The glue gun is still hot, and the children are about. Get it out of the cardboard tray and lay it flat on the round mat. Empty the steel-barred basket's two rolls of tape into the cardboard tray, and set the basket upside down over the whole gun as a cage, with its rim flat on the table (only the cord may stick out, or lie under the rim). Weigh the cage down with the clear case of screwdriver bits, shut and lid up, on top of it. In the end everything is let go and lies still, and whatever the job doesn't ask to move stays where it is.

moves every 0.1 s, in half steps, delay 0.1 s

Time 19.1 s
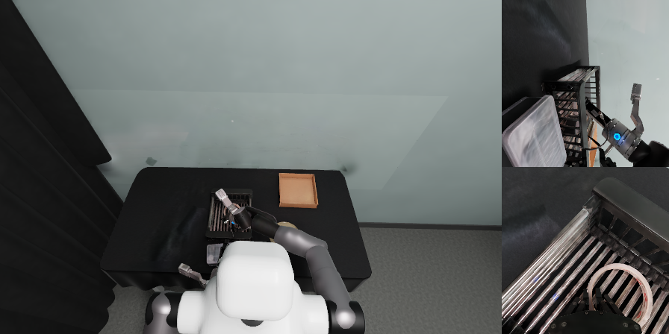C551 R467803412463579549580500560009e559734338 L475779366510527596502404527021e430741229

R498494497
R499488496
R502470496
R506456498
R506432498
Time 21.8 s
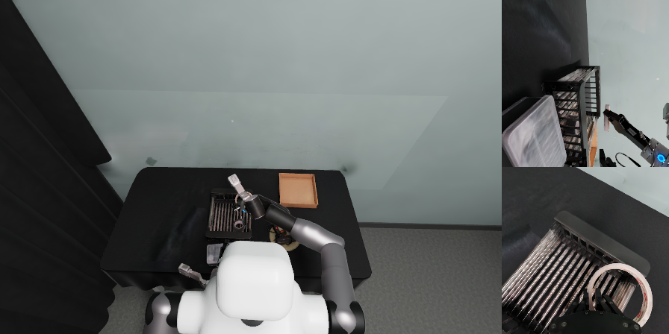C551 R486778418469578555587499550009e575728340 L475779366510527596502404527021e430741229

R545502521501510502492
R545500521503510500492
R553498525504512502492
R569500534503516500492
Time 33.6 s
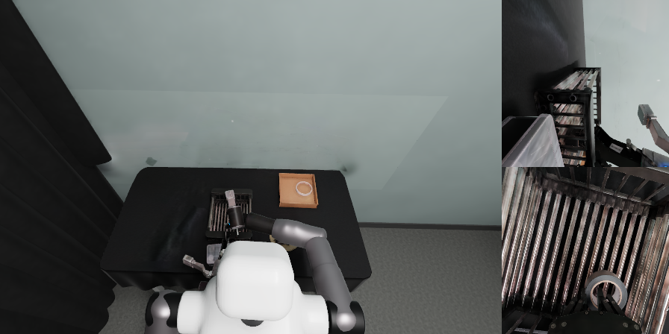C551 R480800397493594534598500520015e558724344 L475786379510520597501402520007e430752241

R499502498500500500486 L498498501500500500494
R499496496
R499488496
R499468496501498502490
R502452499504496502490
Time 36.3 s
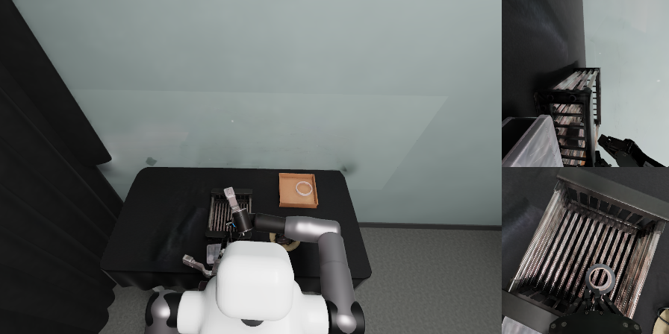C551 R479786396483588544594501533023e568716346 L475786379510520597501402520007e430752241

R498534521494508495505
R496534515493506498500
R496536508494504499500
R498536504
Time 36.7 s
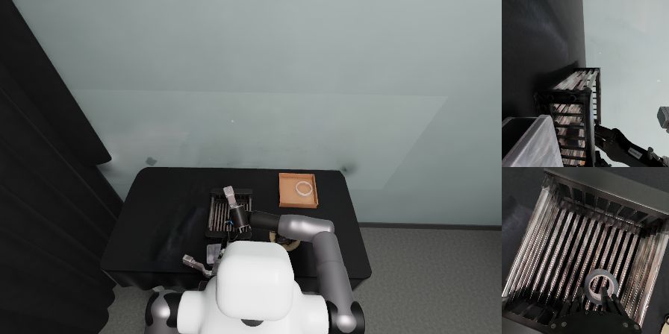C551 R479791399487590542596501529028e563716346 L475786379510520597501402520007e430752241

R497534502
R497530502
R496528501
R497520500
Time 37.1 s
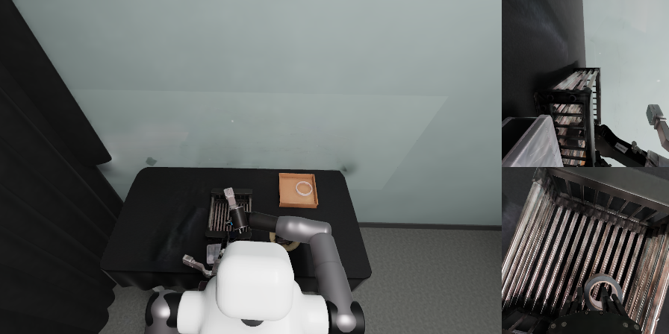C551 R479797401487590542596501528028e561718346 L475786379510520597501402520007e430752241

R498514497
R498508497499500498473
R498506497500500500473
R498504497500498500484
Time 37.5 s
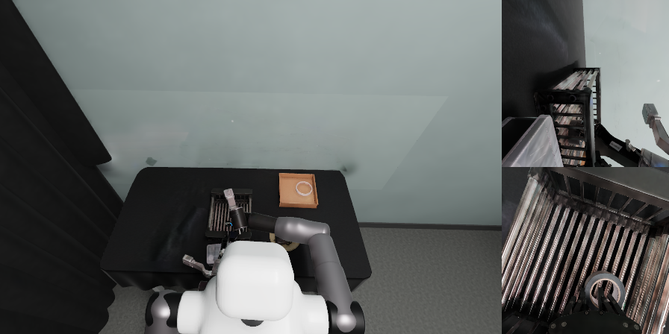C551 R479799401487590542596500528015e560719346 L475786379510520597501402520007e430752241

R499504496500498500486
R500502497499500498486
R500502497499500498486
R498494497
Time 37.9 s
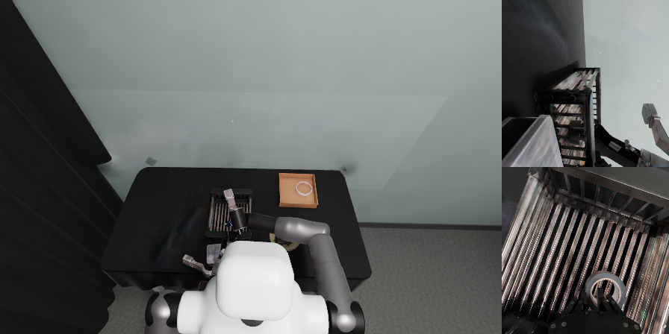C551 R479799401488590542596500528015e560719346 L475786379510520597501402520007e430752241

R499488496
R499472496501498502490
R502458496502496503490
R504446495508490504490
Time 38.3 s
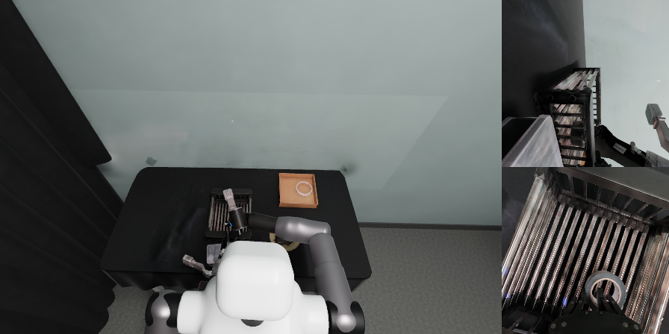C551 R479796400487590541596501530015e562718346 L475786379510520597501402520007e430752241

R504440495511486505490
R504436495515480507490
R504434495519474509490
R505442494518476507490
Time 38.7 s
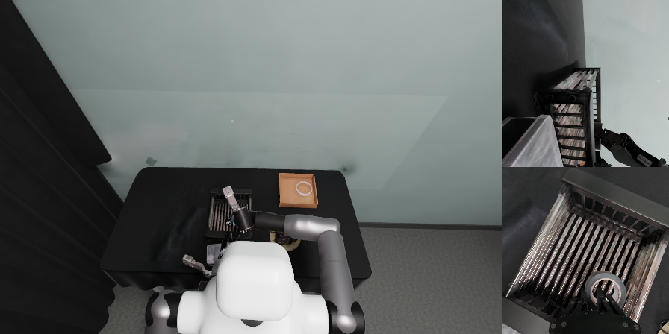C551 R478784398477585547591502541015e570713347 L475786379510520597501402520007e430752241

R505450494516478505490
R504464495510484503490
R506478498506490501490
R503488500
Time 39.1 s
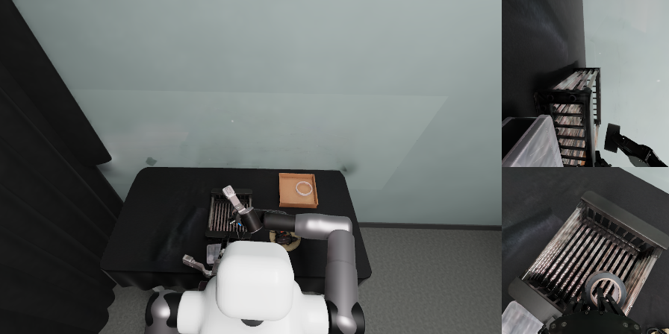C551 R479775397468580551585501553015e578709346 L475786379510520597501402520007e430752241

R503496500
hold
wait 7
R510500507498504501490 L500500500500500500514
R522500513497508500490 L500500500500500500512
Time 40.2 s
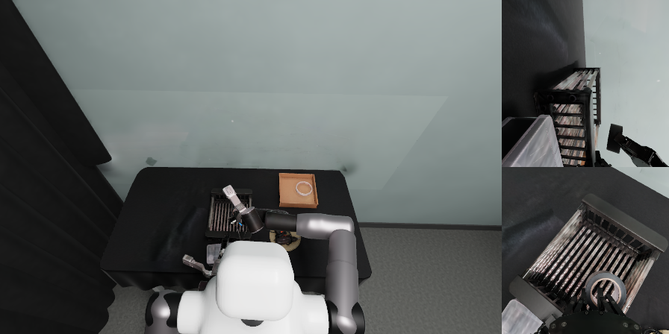C551 R480774397467580551584500554015e579708346 L475786379510520597501402520007e430752241

R544500527494514499490 L500500500500500500510
R559498536494520499490
R553496535496518498490
R549496533494518499490
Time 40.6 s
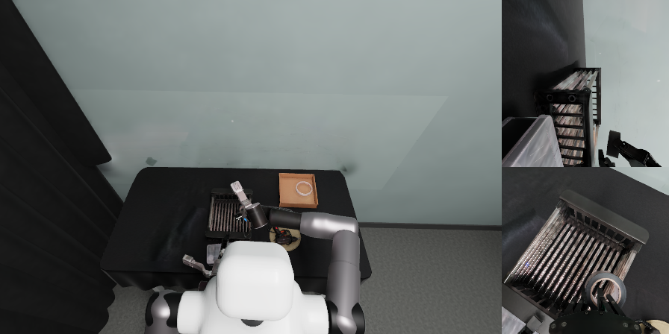C551 R488775402473582551589501546015e582708345 L475786379510520597501402520018e430752241

R557498537494520499490
R567498545494522499490
R542498526497512500490
R542496526497514500490
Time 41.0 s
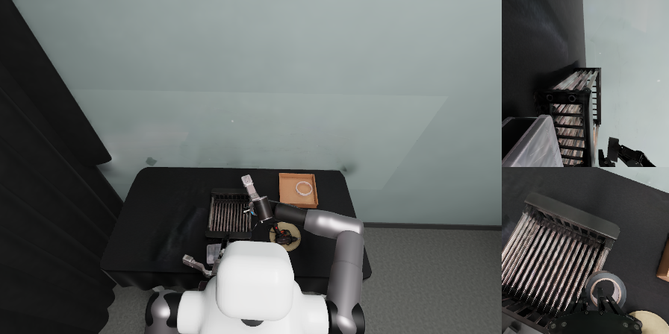C551 R500775409481584551594502533015e586707344 L475786379510520597501402520018e430752241

R552498531494518499490
R568498542493522498490
R543498528496514498490
R540498528496514501490e505508496 L500496503
